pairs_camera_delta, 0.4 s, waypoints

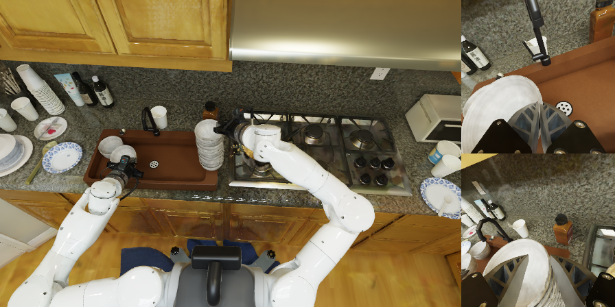R -33 -117 984, -48 -30 82, 88 -13 47, 25. L -427 22 1124, 2 -43 90, 94 32 14, 2. Camera 1113, 2 -56 -83

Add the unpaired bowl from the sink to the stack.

R: position x=-58 y=-13 z=-60 rotation rx=+0.2 ry=-1.9 rz=+0.2 grip=+1 | L: position x=+115 y=-38 z=-111 rotation rx=+9.7 ry=+15.6 rz=+17.9 grip=-2
